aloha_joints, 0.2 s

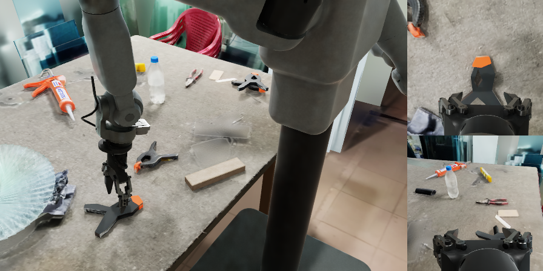R joints 83 -75 -86 116 5 -30 -78, 295 -452 225, 76 30 -58, 36 -93 -2, 89. L joints 129 61 -29 -107 -38 17 9, 340 384 51, 6 16 -99, -93 36 0, 87. Camera -266 825 772, 48 -66 -58, -81 -58 0
[2.248, 1.071, -0.511, -1.860, -0.658, 0.295, 0.155, 0.97, 1.451, -1.302, -1.502, 2.027, 0.084, -0.529, -1.358, 1.00]

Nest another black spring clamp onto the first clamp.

[2.248, 1.071, -0.511, -1.860, -0.657, 0.295, 0.155, 0.95, 1.451, -1.302, -1.502, 2.027, 0.084, -0.529, -1.358, 1.00]
